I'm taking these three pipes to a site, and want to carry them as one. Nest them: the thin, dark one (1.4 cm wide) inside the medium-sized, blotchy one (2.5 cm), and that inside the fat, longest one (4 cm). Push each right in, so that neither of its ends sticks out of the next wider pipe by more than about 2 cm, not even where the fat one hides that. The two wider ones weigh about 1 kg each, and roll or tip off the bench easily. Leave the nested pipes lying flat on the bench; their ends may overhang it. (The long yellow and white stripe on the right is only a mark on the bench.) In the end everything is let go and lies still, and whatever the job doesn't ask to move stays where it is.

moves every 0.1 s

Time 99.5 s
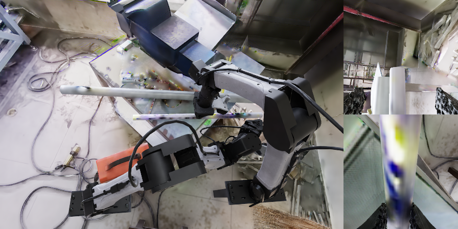C565 R533670328493599487504488401024 L591663314572528564501591459068

R497490498
R497492500
R496492501502500502490
R496492501502500502490
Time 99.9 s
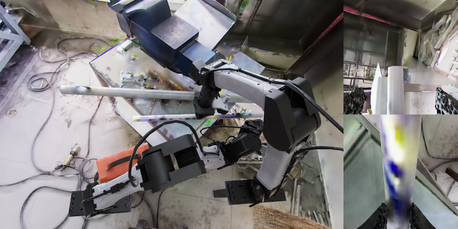C565 R533669327493599486505487401024 L591663314572528564501591459068

R496493502502500502490
R497493502502501502490
R498494501
R498494501
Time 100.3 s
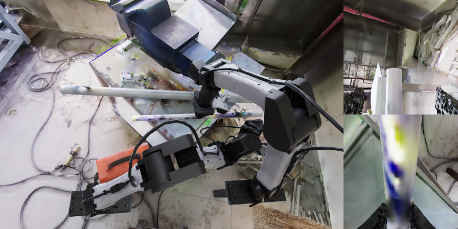C565 R532668327493599487506488401024 L591663314572528564501591459068

R499496501
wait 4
R500506500
R500510500
R500514500
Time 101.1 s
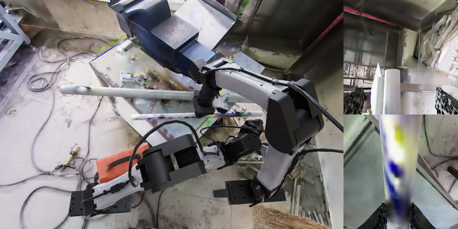C565 R532667328492599488506489401024 L591663314572528564501591459068

R500517500
R501520500
R501521499
R502521498
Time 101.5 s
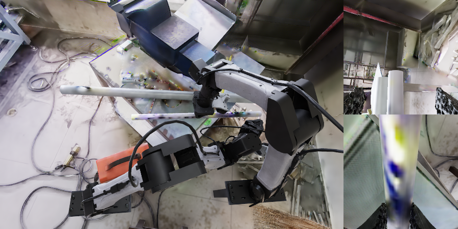C565 R531668328491599489506490401024 L591663314572528564501591459068

R502520498
R501518498499500499514
R501517498499500499513
R501516498498500499511
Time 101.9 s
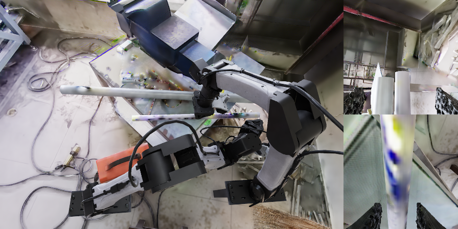C565 R531667328488599491506492401036 L591663314572528564501591459068

R504522498498500497500
R505528498496500495500
R506528497496500495500
R507529496495500495500
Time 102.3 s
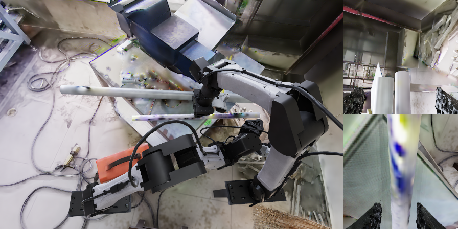C565 R530667329487599492506493400036 L591663314572528564501591459068

R507528495495500495500
R506522496496500496500
R504515498498500497500
R504512497498500497500
